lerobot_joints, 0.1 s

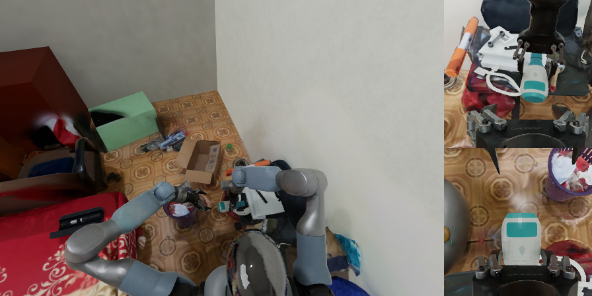R joints -111 -87 62 89 87 -17 -38, 463 20 586, -4 19 -98, 99 14 -1, 64. L joints 110 30 -68 -106 -74 17 36, 464 132 656, 19 -64 -75, -96 -28 0, 90. Camera -67 77 1722, 65 -3 -76, -5 -100 -1
{"right_j1.pos": -111.4, "right_j2.pos": -86.7, "right_j3.pos": 62.1, "right_j4.pos": 89.3, "right_j5.pos": 86.8, "right_j6.pos": -17.4, "right_j7.pos": -38.2, "right_grip.pos": 62, "left_j1.pos": 109.6, "left_j2.pos": 30.2, "left_j3.pos": -67.6, "left_j4.pos": -106.4, "left_j5.pos": -74.1, "left_j6.pos": 16.8, "left_j7.pos": 35.9, "left_grip.pos": 87}

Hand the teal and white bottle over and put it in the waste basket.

{"right_j1.pos": -115.4, "right_j2.pos": -86.7, "right_j3.pos": 66.3, "right_j4.pos": 82.8, "right_j5.pos": 80.0, "right_j6.pos": -17.6, "right_j7.pos": -43.6, "right_grip.pos": 45, "left_j1.pos": 110.9, "left_j2.pos": 33.8, "left_j3.pos": -68.4, "left_j4.pos": -104.2, "left_j5.pos": -73.7, "left_j6.pos": 15.9, "left_j7.pos": 37.6, "left_grip.pos": 87}
